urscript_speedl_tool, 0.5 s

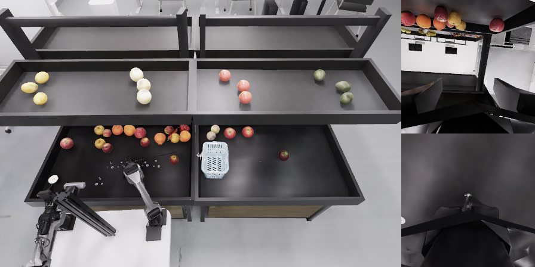R -511 1596 775, -8 99 9, -83 -1 -55, 3. L -902 1351 590, -12 15 98, -99 9 -13, 86. Camera 1627, 0 80 60, 100 0 0

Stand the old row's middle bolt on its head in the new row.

speedl(in_tool([-0.003, -0.003, -0.006, 0.01, 0.00, 0.01]), a=5) # right
rq_move(156) # right
speedl(in_tool([0.000, 0.000, 0.000, 0.00, 0.00, 0.00]), a=5) # left
rq_move(0) # left
